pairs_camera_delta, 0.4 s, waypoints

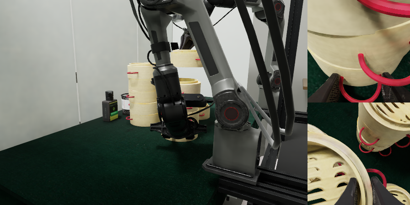R 110 -192 860, -46 88 10, -22 -23 95, 14. L 81 101 723, 13 37 92, 99 2 -15, 43. Camera 289, 0 -98 -22

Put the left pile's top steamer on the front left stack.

R: position x=+2 y=+20 z=-61 rotation rx=+4.7 ry=-6.2 rz=+2.7 grip=-14 | L: position x=+0 y=+2 z=-1 rotation rx=-0.7 ry=-0.2 rz=+0.4 grip=-43
